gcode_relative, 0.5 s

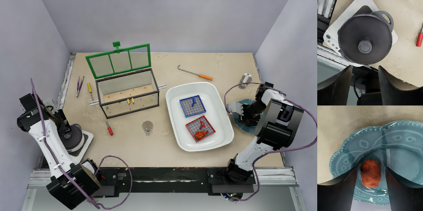R 269 -433 24, 3 18 -98, 99 -13 0, 49. L 149 415 169, 29 16 -94, 49 -87 0, 45. Camera -150 22 976, 47 0 -88, -1 -100 0

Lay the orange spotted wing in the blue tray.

T1 G91 G1 X0.6 Y1.3 Z-0.1 A0.4 B-0.2 C-0.4 S45.7
T2 G91 G1 X0.1 Y0.1 Z0.4 A0.1 B0.0 C0.1 S45.0
